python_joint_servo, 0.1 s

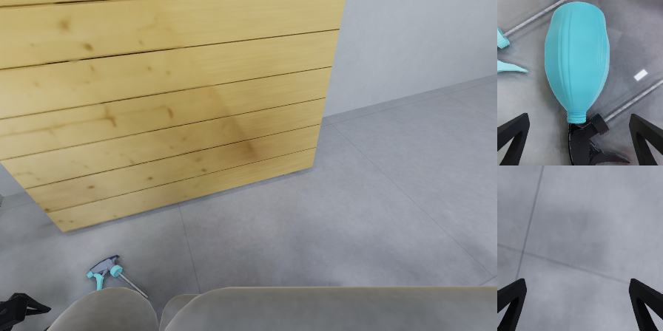R joints -10 44 36 -34 20 50 -20, 260 -682 69, 18 -22 -96, -78 -62 0, 89. L joints 51 54 52 -80 13 -38 -91, 178 502 107, 22 -55 -81, -93 -38 1, 88. Torso joints 16. Base. Camera 64 62 732, 70 -1 -71, -1 -100 0
right.servo_j([-0.175, 0.770, 0.622, -0.597, 0.344, 0.866, -0.340])
right.gripper.move(0.089)
left.servo_j([0.888, 0.948, 0.914, -1.405, 0.222, -0.657, -1.580])
left.gripper.move(0.088)
torso.move(0.016)
base.move(0.000, 0.000, 0.000)

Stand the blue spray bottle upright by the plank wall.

left.servo_j([0.872, 0.952, 0.892, -1.376, 0.215, -0.678, -1.571])
